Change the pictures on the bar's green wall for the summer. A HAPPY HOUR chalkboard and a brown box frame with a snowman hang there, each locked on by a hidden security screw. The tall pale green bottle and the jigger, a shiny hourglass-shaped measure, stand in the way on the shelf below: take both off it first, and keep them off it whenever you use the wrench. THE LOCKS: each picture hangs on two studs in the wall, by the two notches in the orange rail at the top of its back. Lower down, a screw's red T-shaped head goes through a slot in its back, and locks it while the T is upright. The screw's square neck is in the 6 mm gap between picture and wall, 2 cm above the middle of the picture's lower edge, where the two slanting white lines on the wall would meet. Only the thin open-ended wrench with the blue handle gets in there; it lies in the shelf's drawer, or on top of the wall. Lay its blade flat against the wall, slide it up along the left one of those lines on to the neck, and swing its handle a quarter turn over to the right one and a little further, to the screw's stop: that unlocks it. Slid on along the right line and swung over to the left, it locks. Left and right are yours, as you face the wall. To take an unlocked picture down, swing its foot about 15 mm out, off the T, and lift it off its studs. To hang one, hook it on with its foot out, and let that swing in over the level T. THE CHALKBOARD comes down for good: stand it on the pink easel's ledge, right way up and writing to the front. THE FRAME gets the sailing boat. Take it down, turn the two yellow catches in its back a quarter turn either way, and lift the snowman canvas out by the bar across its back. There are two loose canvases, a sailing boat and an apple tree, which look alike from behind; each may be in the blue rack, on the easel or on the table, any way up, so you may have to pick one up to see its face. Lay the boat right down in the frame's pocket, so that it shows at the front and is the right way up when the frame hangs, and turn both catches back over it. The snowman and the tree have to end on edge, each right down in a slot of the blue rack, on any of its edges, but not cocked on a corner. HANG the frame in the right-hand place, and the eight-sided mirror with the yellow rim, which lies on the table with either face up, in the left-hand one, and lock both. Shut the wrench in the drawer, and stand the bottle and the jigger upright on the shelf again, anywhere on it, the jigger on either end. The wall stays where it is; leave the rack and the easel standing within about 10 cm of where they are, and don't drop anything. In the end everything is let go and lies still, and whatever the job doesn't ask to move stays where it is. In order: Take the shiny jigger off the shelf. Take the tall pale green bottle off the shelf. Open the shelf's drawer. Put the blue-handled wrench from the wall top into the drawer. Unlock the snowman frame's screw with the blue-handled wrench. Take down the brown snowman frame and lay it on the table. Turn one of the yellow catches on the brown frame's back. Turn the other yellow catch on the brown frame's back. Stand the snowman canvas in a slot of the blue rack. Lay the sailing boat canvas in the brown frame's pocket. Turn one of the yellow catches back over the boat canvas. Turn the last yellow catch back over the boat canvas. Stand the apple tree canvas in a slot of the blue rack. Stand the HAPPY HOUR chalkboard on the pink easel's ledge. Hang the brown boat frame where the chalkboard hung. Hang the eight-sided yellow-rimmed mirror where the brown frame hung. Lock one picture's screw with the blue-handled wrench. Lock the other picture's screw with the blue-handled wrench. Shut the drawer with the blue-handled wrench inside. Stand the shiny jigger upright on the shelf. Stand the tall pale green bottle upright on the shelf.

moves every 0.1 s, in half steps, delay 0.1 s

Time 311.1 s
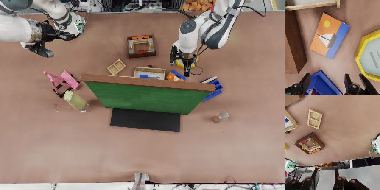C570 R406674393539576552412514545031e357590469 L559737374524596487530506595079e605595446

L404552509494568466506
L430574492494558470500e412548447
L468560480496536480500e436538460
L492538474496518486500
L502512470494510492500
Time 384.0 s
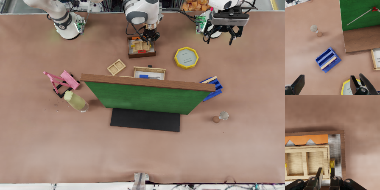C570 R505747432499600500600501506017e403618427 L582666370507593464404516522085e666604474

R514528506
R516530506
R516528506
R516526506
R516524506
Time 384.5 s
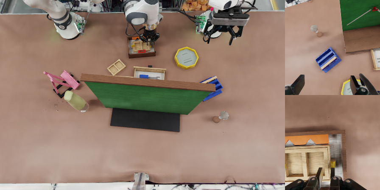C570 R505748432499600500600501506017e404618427 L582666370507593464404516522085e666604474

R516522504
R516520504
R516514502
R514514502
R514514502
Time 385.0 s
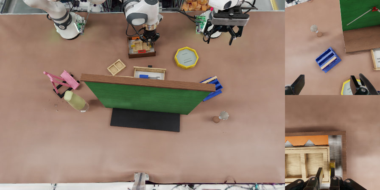C570 R505749432499600499600501508017e404620426 L582666370507593464404516522085e666604474

R512514502
R508514502
R506506500
R508498496
R506490496
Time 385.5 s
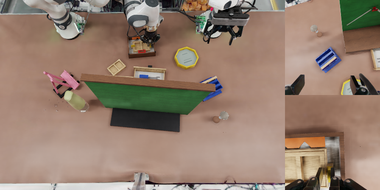C570 R507752433500600500600500506017e406622425 L582666370507593464404516522085e666604474

R500492498
R496494500
R494494500
R494494498
R494494498
R494494498
R494494498
R494494498
R496494498
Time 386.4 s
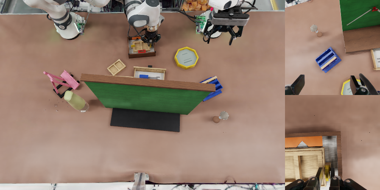C570 R507752433500600500600500506017e406622425 L582666370507593464404516522085e666604474

R496494498
R496496500
R496496500
R496500502
R496500504502500500483
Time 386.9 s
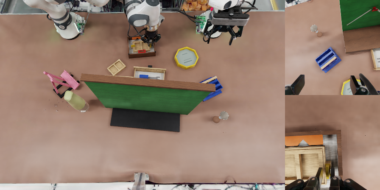C570 R507751432500600499600500506017e406621425 L582666370507593464404516522085e666604474

R496502504502500500483
R496502504502500500484
R496502504502500500495
R496502504502500500495
R496502504502500500495
R496502504
R496502504
R496502504
R498502502
R502502502
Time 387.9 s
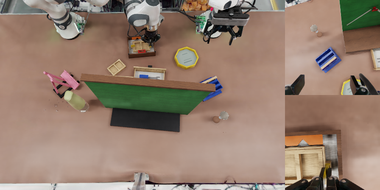C570 R507751432499600500600501506005e406621425 L582666370507593464404516522085e666604474

R504502502
R506506502
R506510502
R504510502500516500495
R502510502500532500495
R502510502500546500495
R502510502500552500495
R502510502500554500495
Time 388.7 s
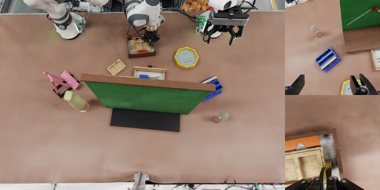C570 R506751432499600500599501488005e405621426 L582666370507593464404516522085e666604474

R502510502500554498495
R502510502500554498495
R502510504500556498495
R502510504500556498495
R504510504500556498495
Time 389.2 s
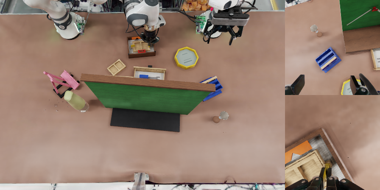C570 R505751433499600500591501458005e406619428 L582666370507593464404516522085e666604474

R504510504500554500495
R504510504500554500495
R504510504498554500495
R504510504498556498495
R506510504498556498495
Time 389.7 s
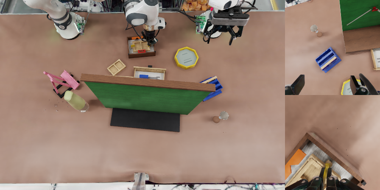C570 R505751433499600500571501429005e406618431 L582666370507593464404516522085e666604474

R506510504498554498495
R506510504500554498495
R506510504500554498495
R506510504500554498495
R508510504498554498495
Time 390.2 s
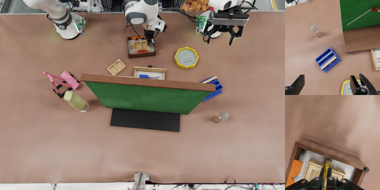C570 R504751434499600500542501409005e407616434 L582666370507593464404516522085e666604474

R508510504498556498495
R508510504498556498495
R508510502500538498495
R508510500500522498495
R508508500500510498495
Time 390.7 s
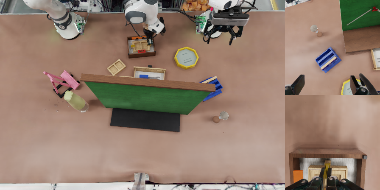C570 R504751435499600500512500401005e408615437 L582666370507593464404516522085e666604474

R508504498
R508504498
R508504498
R508504498
R508504498
R508504498
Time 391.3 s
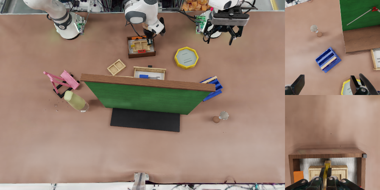C570 R504751435499600501509501400005e408615437 L582666370507593464404516522085e666604474

R508504498
R508504498
R508504498
R508504498
R508504498498500498514
R508504498498500498512
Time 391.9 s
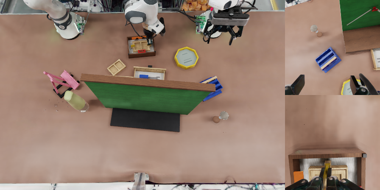C570 R504751435499600500508501400005e408615437 L582666370507593464404516522085e666604474

R508504498498500498512
R510502498
R510500500
R510498500
R508498498
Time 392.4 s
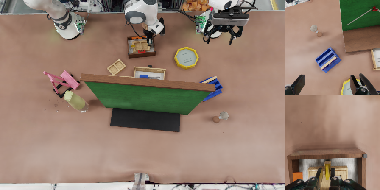C570 R504751435500600500508500400017e408615438 L582666370507593464404516522085e666604474

R506498496
R506498496
R506498496
R506498496
R504500498
hold
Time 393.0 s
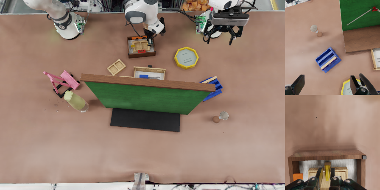C570 R505751435500600500508500400017e408615438 L582666370507593464404516522085e666604474

R498484498
R498466498
R482444494
R464426490500502502500
R440422488502504502500 L472510508500504502500
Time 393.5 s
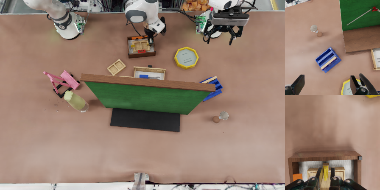C570 R506748433501600499508499400017e407614439 L582666370507593464404516522085e666604474

R420424484504506504500 L444518516500508504500
R404432485504504504500 L420528522500512504500
R414450491 L430528522500510502500
R410454491502502502500 L426532526500510502500
R404454493502504502500 L422532528498508504500
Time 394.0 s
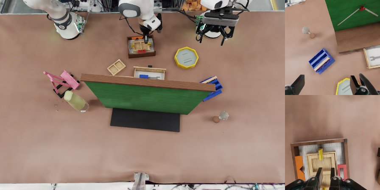C570 R498736429501600499502499400017e398605442 L572669371503593464405514528085e664602471

R398450489504506502500 L412534531498510504500
R412456491 L430528528500506504500
R410454487500504500500 L428530528500508504500
R406454487500504502500 L424530526500508504500
R398450485500504502500 L414532529500510506500
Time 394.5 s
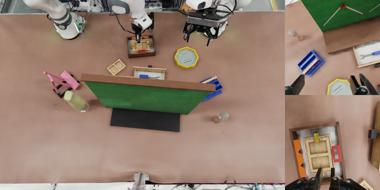C570 R486729425500600500497500400017e388598449 L558673375499593464407513535085e658599467

R412458489 L432528526500506504500
R410456487500504502500 L430530526500506504500
R408454487500504500500 L426532526500506504500
R400450483500506500500 L416532529500508506500
R414460485 L432528522500506504500
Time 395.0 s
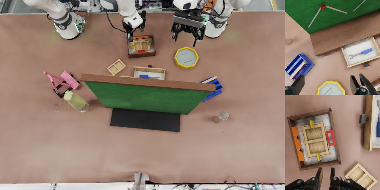C570 R474721421500600500493500400017e378593459 L545678379494593464410510542085e651596463

R410456483498504502500 L430530522500506504500
R408456483500506500500 L426532520500506504500
R402452479500506500500 L416536523500508504500
R416460483 L432530518500506502500
R414458483500504500500 L430536518500506502500
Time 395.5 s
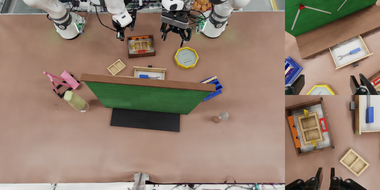C570 R462713417500600500488500401017e370591470 L531684384490593464413509548085e642593460

R412458485500506500500 L426538518500506504500
R404454481502506500500 L420544520500508506500
R420462486 L436536516502504504500
R418460486500504498500 L436542514502504504500
R416460487500506498500 L432544514500506504500
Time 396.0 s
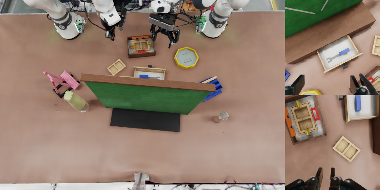C570 R449705412499600499483499401017e362591479 L518692388486593465416507554085e630591458

R408456485502506498500 L424550516500508504500
R422464490502504496500 L440542512500506502500
R422462490502504496500 L440546512500506502500
R420462490502506496500 L436550510500506504500
R412458487502506496500 L430554514502508504500
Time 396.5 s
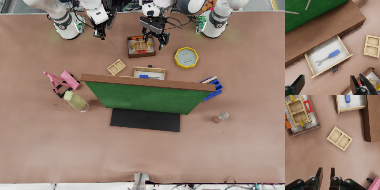C570 R437698407498600499478499402017e355592487 L506700391482592466419506558085e617591457

R426466490 L444546510500506502500
R424464488500504496500 L442548508500508502500
R422462488500504498500 L438552510500510502500
R412458487500506498500 L432556512500510504500
R424466488 L446546510500508502500
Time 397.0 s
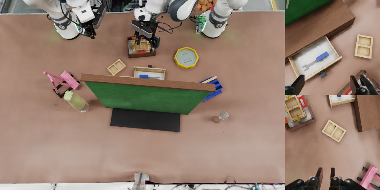C570 R426690403500600500473500404017e350595494 L495709394479592468421504562085e603593458

R420464486498504500500 L444550512498508502500
R418464484 L438552514498510502500
R410460481498504502500 L430556516500510504500
R424466484 L444546512500508502500
R424462484498502500500 L444550508500508502500
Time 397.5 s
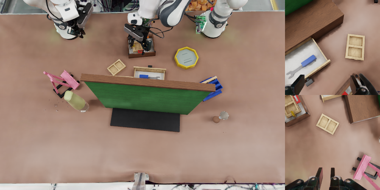C570 R413683399500600500467500405017e347597499 L484719398476592469425502566085e589597459

R422456482498502500500 L440552506498510502500
R416450481500504502500 L434556508500510504500
R430458484 L446546504500508504500
R430456482500502500500 L444548502500508504500
R426454480500502500500 L440550502500508504500
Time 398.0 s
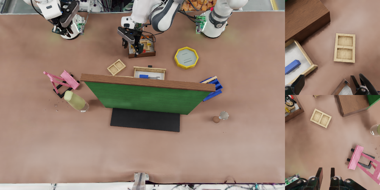C570 R401676395501600500463500407017e346599503 L473730402473592470429502570085e577604459

R422452480500504502500 L436552504500510504500e440546496
R432458484 L446544502500508504500e448542496
R454472492 L454544496498506504500
R474484500 L464538492
R484492506 L472532490
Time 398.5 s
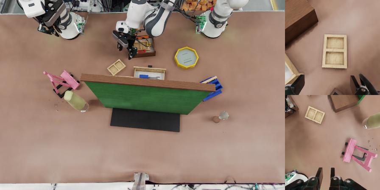C570 R391669391501600500458500409017e346599504 L463740403470591471432501573085e567612458

R488496506 L476526488500502502500
R488496506 L480522488
R488496506 L484516488
R488496506 L486512488
R492496504 L488510490500502504500
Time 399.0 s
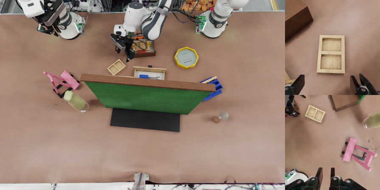C570 R390669392500600500460500408017e346599504 L460745403470591471433501574085e562617458

R496496502 L488510490
L490510490
L492506490
L494502492
L496496492
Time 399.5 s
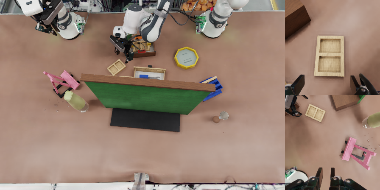C570 R389668392500600500461500408017e346600505 L458748402470591471433501574085e560619457

L498494494
L500492494
L502494494
L502494494
L502494496
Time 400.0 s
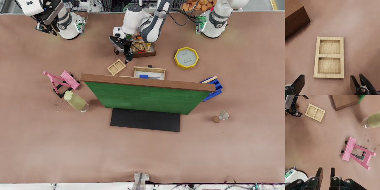C570 R389668392500600499461499408017e347600505 L457748402469591471433500574085e560619456

L502496500
L502496502
L502496504
L502496504
L504496502
L504496502
L504496502
L504496502
L504496502
L504496502
L504498502
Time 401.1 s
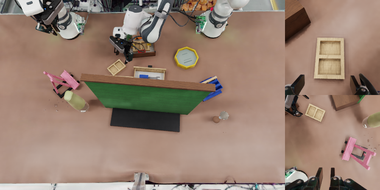C570 R389669392500600500461499408017e347600505 L457748401468590472433500575085e560619456

L506500502
L506500502
L506500502
L506500502
L504500502
hold
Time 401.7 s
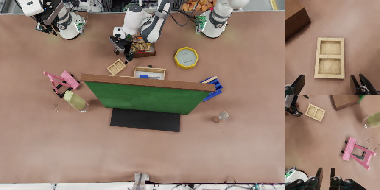C570 R389669392500600500461500408017e347600505 L458748401468591472433500574085e560619456

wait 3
L494516496
L488532494
L484546490500502498500
L478556486
L476556484
L472544482
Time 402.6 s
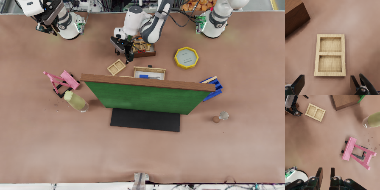C570 R389669392500600500461500408017e347600505 L459751402470591472434501575085e560620456

L470532482
L472522484
L472518484
L474516486
L476518486
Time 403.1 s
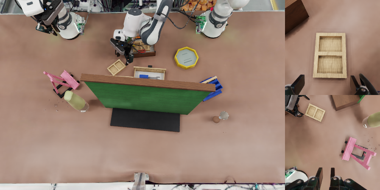C570 R389669392500600500461500408017e347600505 L458753401470591472434501575085e558623455

L478518488
L484516490
L488512494
L492510496
L496506498
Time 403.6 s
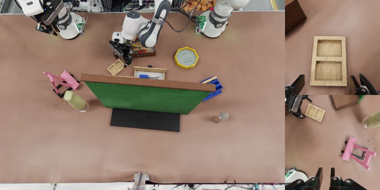C570 R389669392500600500461499408017e347600505 L455756399469591472434501575085e556626454

L498506498
L500506498
L500506498
L500506498
L498508498
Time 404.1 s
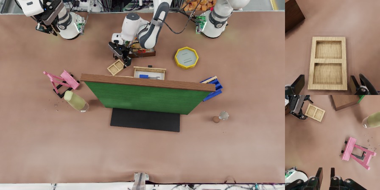C570 R389669392500600500461499408017e347600505 L454758399469591472434500575085e555628453

L498508498
L498508498
L498508498
L498508498
L500504498
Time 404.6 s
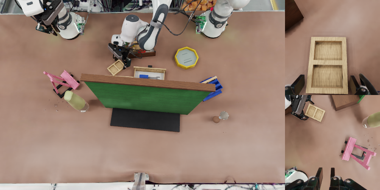C570 R389669392500600500461499408017e347600505 L453761398469591472434500575085e553630452

hold
L502496502
L504494502
L504494502
L504494502
L504494502
L506494502
L506494502
L506494502
L506496502
L506496502
L506496502
L506496504
L506496504
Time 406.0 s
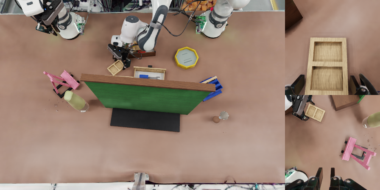C570 R389669392500600500461499408017e347600505 L453761398469591472434500575085e553631452

L506498504
L506498504
L504500502
hold
hold
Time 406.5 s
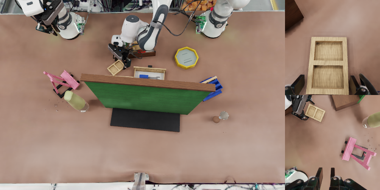C570 R389669392500600500461500408017e347600505 L453761398469591472434500575085e553630452

L500500502500500500460
L498500502500500500460
L498500502500500500460
L498500500500500500460
L498500500500500500460
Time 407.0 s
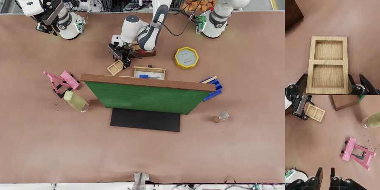C570 R389669392500600500461500408017e347600505 L453761398469591472434500575075e554630452

L498500500500500500460
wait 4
L498478500
L500456500
L500434500
L504422500
L510442502
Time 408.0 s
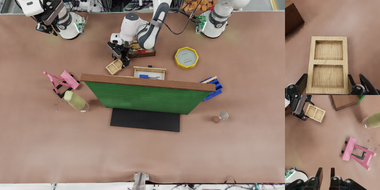C570 R389669392500600500461500408017e347600505 L452755398468590472434500575075e555627452

L512466502
L514490502
L512502500
L510506500
L506504500
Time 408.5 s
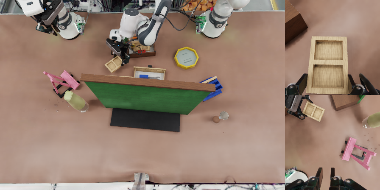C570 R389669392500600500461500408017e347600505 L453749398468591473434499575075e558623453

L504500498
hold
L502498496
L502498496
L502498496
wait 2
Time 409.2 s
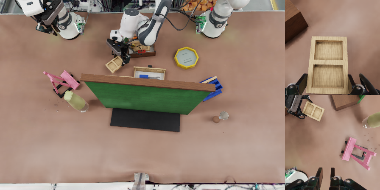C570 R389669392500600500461500408017e347600505 L453750398469591472434500575075e558623453

hold
hold
L524476492498508492490
L546452486496514484490
L572426478494520478490
L590406473494522474490
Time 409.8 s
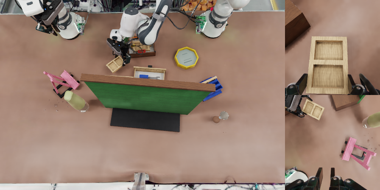C570 R389669392500600500461500408017e347600505 L456747397472592472437505578075e560620453

L610398469494528468490
L624398467494532464490
L634410465494534460490
L638422463494536458490
L642440461492540456490
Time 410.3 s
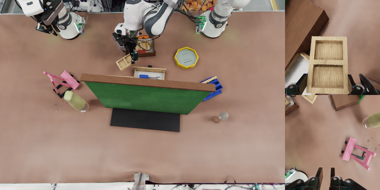C570 R389669392500600500461500408017e347600505 L477729390490595471455522587075e574607454

L642450459492542456490
L642460457490542456490
L642462455490542454490
L642462455490542454490
L640460455492542454490
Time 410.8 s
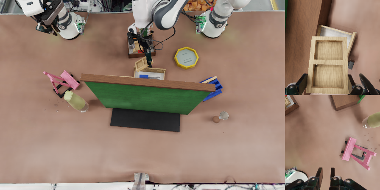C570 R389669392500600500461500408017e347600505 L508720381515592464491537592075e589598454

L638458455492544454490
L638456453492544456490
L638456453492544456490
L638456455492544456490
L638454455492544456490
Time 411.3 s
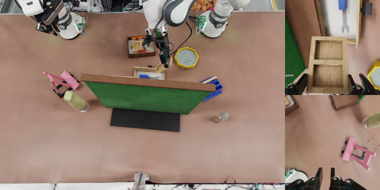C570 R389669392500600500461500408017e347600505 L534714373531583454525540588075e599594455

L636454455492544456490
L636454455492544456490
L636454455492544456490
L636460455492544456490
L636466455492544454490
